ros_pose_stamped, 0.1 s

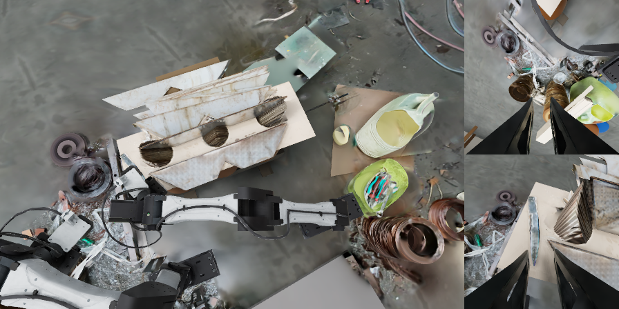R 307 271 50, 67 13 -73, 30 -95 10, 38. L 175 461 185, 12 10 -99, -77 -62 -16, 27. Camera 81 58 892, 25 -9 -96, -36 -93 0
right_pose: {position: {x: 0.3068, y: 0.2714, z: 0.0496}, orientation: {x: -0.917, y: -0.158, z: -0.367, w: 0.009}}
right_gripper: {position: 0.0381}
left_pose: {position: {x: 0.1745, y: 0.4609, z: 0.1854}, orientation: {x: -0.900, y: 0.430, z: -0.034, w: 0.071}}
left_gripper: {position: 0.0275}

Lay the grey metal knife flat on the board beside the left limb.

right_pose: {position: {x: 0.2965, y: 0.2733, z: 0.1096}, orientation: {x: -0.904, y: -0.138, z: -0.403, w: 0.040}}
right_gripper: {position: 0.0384}
left_pose: {position: {x: 0.1744, y: 0.4609, z: 0.1851}, orientation: {x: -0.900, y: 0.429, z: -0.033, w: 0.070}}
left_gripper: {position: 0.0279}
